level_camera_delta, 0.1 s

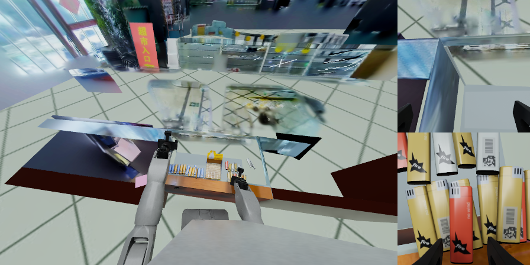R 291 950 210, 13 90 41, 95 0 -30, 39. L -229 726 439, -8 61 79, 99 17 -3, 89. Base. Camera 1003, -1 81 58, 100 1 0

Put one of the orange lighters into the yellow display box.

R495500501500499501499 L500500500500500500500 B500500500
